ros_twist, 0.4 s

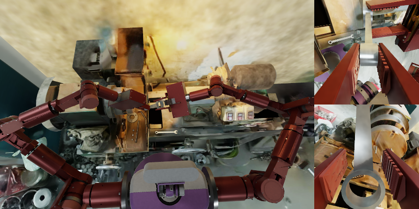R 399 23 279, 1 89 -46, 91 18 37, 38. L 371 81 318, -3 -67 -74, -13 -73 67, 16. Camera 62 32 1105, 38 -1 -92, -5 -100 -1

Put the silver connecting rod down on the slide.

right_twist: {linear: {x: -0.005, y: 0.006, z: 0.000}, angular: {x: 0.00, y: 0.00, z: 0.01}}
right_gripper: {position: 0.030}
left_twist: {linear: {x: 0.000, y: 0.000, z: 0.000}, angular: {x: 0.00, y: 0.00, z: 0.00}}
left_gripper: {position: 0.000}
